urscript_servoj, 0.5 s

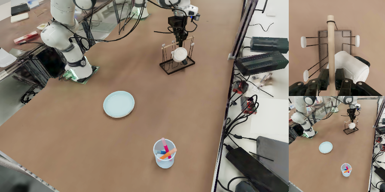R joints 4 38 30 -83 -20 116 -12, 631 330 169, 0 0 -100, 78 -62 0, 11. Camera 889 -582 738, -36 56 -75, 89 43 -11
servoj([0.0758, 0.6709, 0.5310, -1.4430, -0.3476, 2.0192, -0.2126])
rq_move(211)

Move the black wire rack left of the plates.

servoj([0.0596, 0.5707, 0.5685, -1.5006, -0.3113, 1.9802, -0.1877])
rq_move(255)
